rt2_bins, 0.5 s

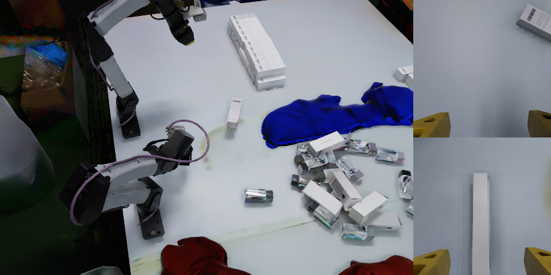R 148 -41 66, 27 66 -70, 94 -35 3, 49. L 276 258 313, 44 0 -90, 1 -100 0, 50. Camera 38 -748 1086, 18 58 -80, 96 -29 0

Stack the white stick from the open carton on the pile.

0 129 127 162 83 146 126 121 128 128 128 128 128 128 119
